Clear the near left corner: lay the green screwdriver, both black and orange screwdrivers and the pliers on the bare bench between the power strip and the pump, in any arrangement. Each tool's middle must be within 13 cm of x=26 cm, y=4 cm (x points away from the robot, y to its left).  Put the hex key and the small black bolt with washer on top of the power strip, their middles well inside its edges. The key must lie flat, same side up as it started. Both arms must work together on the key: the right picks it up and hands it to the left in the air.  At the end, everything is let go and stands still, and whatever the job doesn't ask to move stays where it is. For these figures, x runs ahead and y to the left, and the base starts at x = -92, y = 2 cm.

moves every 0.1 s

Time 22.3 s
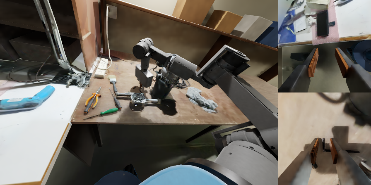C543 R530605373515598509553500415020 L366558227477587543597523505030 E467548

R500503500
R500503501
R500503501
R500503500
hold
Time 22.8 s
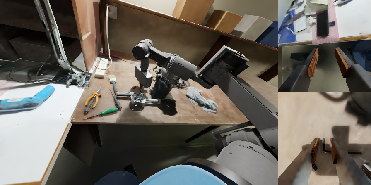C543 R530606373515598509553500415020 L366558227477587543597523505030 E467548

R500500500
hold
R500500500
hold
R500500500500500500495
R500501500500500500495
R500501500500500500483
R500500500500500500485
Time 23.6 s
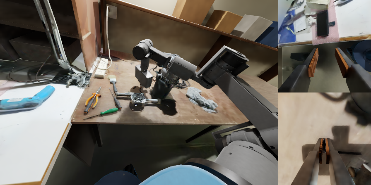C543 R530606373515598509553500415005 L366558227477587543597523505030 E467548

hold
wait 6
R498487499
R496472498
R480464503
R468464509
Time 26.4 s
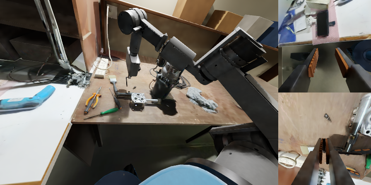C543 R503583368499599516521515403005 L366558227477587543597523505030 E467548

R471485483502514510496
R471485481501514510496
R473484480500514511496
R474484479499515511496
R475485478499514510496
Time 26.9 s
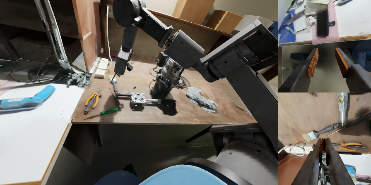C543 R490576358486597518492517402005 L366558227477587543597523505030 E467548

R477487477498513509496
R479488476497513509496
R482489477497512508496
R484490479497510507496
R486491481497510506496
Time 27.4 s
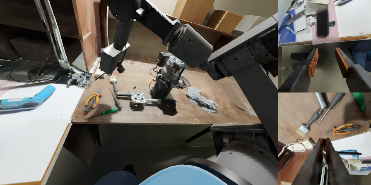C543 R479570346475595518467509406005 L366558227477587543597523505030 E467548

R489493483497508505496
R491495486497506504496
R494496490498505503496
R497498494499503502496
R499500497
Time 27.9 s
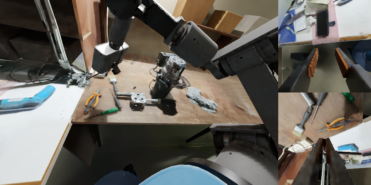C543 R475567339471594517456503410005 L366558227477587543597523505030 E467548

hold
hold
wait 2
L499499504
L497496514501499503500
L496493528503499505500
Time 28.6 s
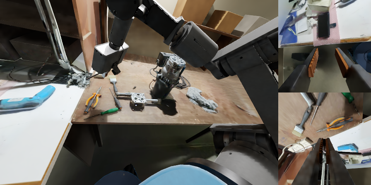C543 R475567339471594517456503410005 L365557231474586544596526506030 E467548

L496490541505500507500
L499487554506501510500
L505487567507503511500
L514488577508506511500
L527491585510510511500
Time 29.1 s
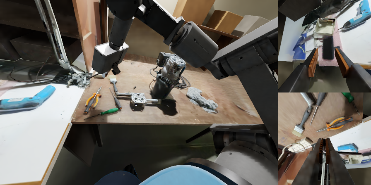C543 R475567339471594517456503410005 L368550265463573557591542505030 E467548

L543496590511513510500
L560501590511517508500
L578507586511520506500
L592512577511522504500
L603516565510524501500
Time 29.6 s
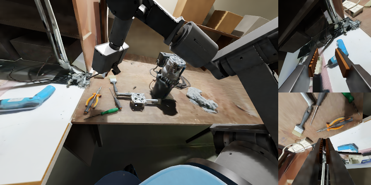C543 R475567339471594517456503410005 L407552309480554582584552485030 E467548

L608518550509525499500
L607518534507524497500
L598516520505521496500
L583513510504517496500
L563510503503513497500
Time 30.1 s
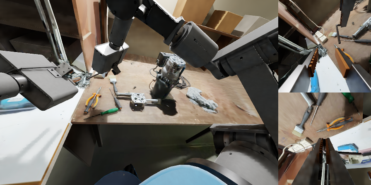C543 R475567339471594517456503410005 L457560323516545588577551460030 E467548

L537506500502508498500
L513502500501503499500
L502501500
hold
hold
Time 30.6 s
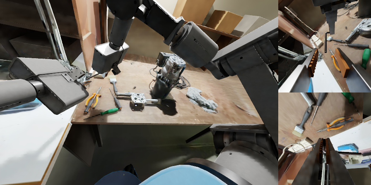C543 R475567339471594517456503410005 L463561323521543588575550458030 E467548

hold
L501503507
L504509519
L505511520
L503507510
L501502502
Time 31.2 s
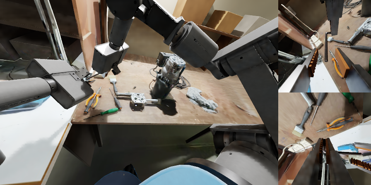C543 R475567339471594517456503410005 L464564329521543588576550458030 E467548

hold
hold
hold
L500500500500500500470
L500500500500500500470
L500500500500500500495
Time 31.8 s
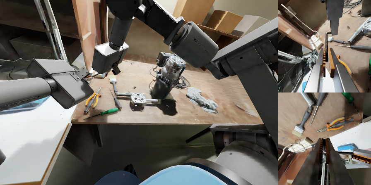C543 R475567339471594517456503410005 L464564329521543588575550458005 E467548

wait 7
R500500501500500500516
R500500500500500500516
R500500500500499500508
hold
hold
hold
R505477497
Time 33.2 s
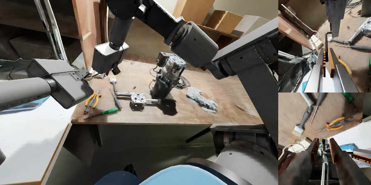C543 R475565339471594517456502410020 L464564329520543588576550458005 E467548

R511454494
R507469495
R501492498
hold
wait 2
R505499497500499499500
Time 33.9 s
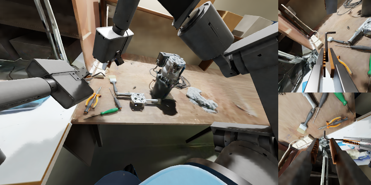C543 R478555338470594517456503410020 L464564329520543588576550458005 E467548

R520495490498497496500
R539491482496495494500
R556488475495493492500
R571488470494492489500
R578490467494491488500
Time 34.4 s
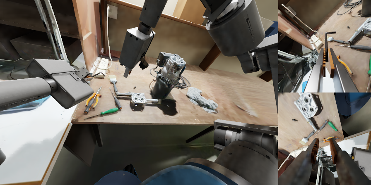C543 R505551325484599506468501405020 L464564329521543588576550458005 E467548

R579493468495491488500
R573496473497492489500
R558498479498494492500
R536499488499496495500
R514499496
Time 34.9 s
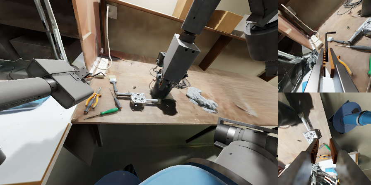C543 R534550314499600500479500402020 L464564329521543588576550458005 E467548

R502500499
hold
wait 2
L493500501499499500497
L473497501498494500497
L446493499497487500497
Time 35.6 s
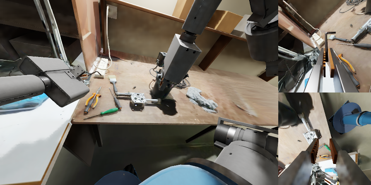C543 R534550313500600500479500402020 L456563329515545588578550461005 E467548

L420489494496482500497
L401485486495478499497
L389482473494474497497
L384481458493471495497
L385481442493470492497
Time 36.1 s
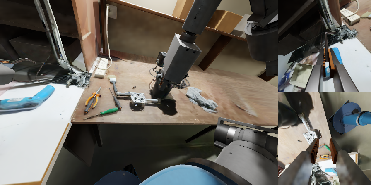C543 R534550313500600500479500402020 L407556318482554582589544491005 E467548

L393484427493470490497
L406489415493472488497
L423494408494474486497
L440500405494476484497
L458506408495480483497
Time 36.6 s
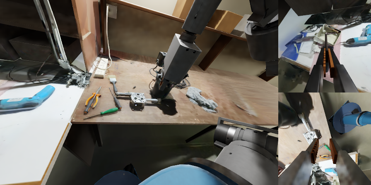C543 R534550314500600500479500402020 L359552269461573556591521536005 E467548

L474510416496484483497
L487513426497488484497
L496513438497491485497
L501512451498493488497
L503509466499496491497
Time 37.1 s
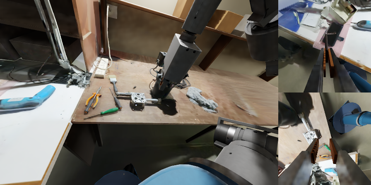C543 R534550314500600500479500402020 L354558236472585545586501552005 E467548

L502506481500498495497
L501502493
hold
hold
hold
hold
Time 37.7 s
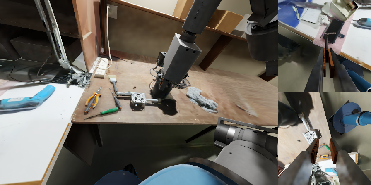C543 R534550314500600500479500402020 L355559232473585545585499553005 E472547

E949469
E949469
E906488
E836499
E765500
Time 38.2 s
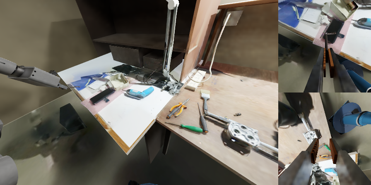C541 R578551266500600501413500450020 L398561345516585550596498472005 E522542

E693500
E621500
E550500
E510500
hold
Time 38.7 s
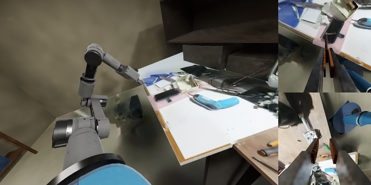C530 R578553212500600500401500513020 L483562384543585530559498420005 E557542

B500495495
B500490490
B500486486
B500482483
B501481482
B501481482
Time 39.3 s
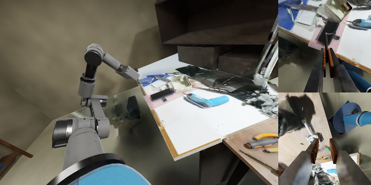C530 R582553210500600500401500514020 L489562383543585530559498419005 E557542

B501481482
B500481482
B500481482
B500481482
B500481482
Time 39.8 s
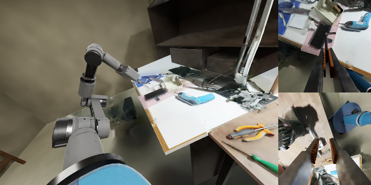C530 R578553210500600500401500512020 L481563382543585530560498420005 E557542

B500481482
B501481482
B501481481
B501481482
B500481482
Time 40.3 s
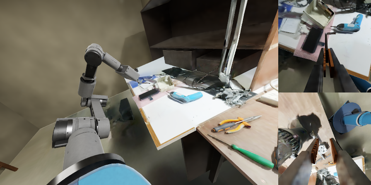C530 R575557208500600500401500513020 L480566380543585530559498420005 E557542

B500481482
B500481482
B500481482
B501481482
B501481482
